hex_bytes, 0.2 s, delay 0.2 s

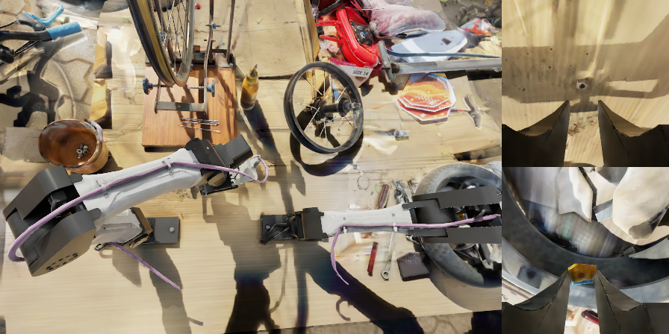R 702 612 40, 30 95 6, 34 -5 -94, 25. L -42 691 131, 13 99 2, 23 -1 -97, 28. Camera 712, 12 96 26, 99 -12 0

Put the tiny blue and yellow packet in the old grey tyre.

76A7FD9F680C7BF809DD38048017FC800800800AE2
